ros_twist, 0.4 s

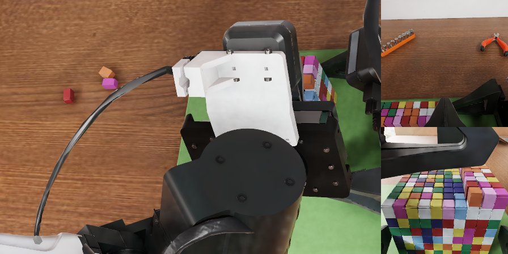R 327 10 28, -2 99 -14, 100 2 0, 93. L 340 19 98, 95 1 -32, 1 -100 -1, 0. Camera 25 -203 698, 37 41 -83, 18 -91 -37

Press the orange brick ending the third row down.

right_twist: {linear: {x: 0.002, y: -0.014, z: 0.000}, angular: {x: 0.00, y: 0.00, z: 0.00}}
right_gripper: {position: 0.095}
left_twist: {linear: {x: -0.055, y: 0.035, z: 0.028}, angular: {x: 0.10, y: 0.35, z: -0.02}}
left_gripper: {position: 0.000}
